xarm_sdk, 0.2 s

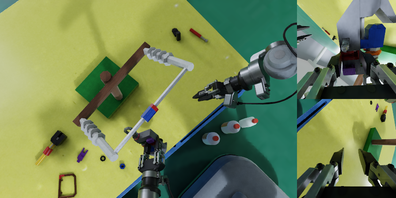R 460 -154 143, 33 63 -70, 57 46 68, 32. L 459 73 158, 60 -64 -49, 34 75 -57, 34. Camera 463 91 957, 14 -13 -98, -67 -74 0
right.set_servo_cartesian([460.1, -153.8, 143.3, 135.8, -12.2, 140.1])
right.set_gripper_position(272)
left.set_servo_cartesian([458.7, 73.1, 158.5, -130.6, 41.4, -166.4])
left.set_gripper_position(288)

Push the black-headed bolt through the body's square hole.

right.set_servo_cartesian([460.0, -153.8, 143.4, 135.9, -12.2, 140.1])
right.set_gripper_position(274)
left.set_servo_cartesian([437.2, 52.2, 144.6, -139.5, 37.9, -173.6])
left.set_gripper_position(2)
